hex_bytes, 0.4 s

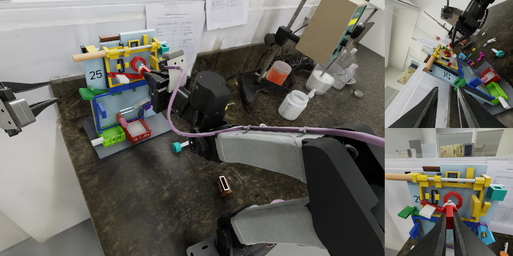R -40 330 445, -72 0 69, 69 -1 72, 9. L -226 331 337, 72 2 69, 37 83 -41, 28. Camera 597, 15 74 66, 98 -20 0

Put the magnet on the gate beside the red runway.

7FD80F86A8047DA80DFFF800800800800800800B05
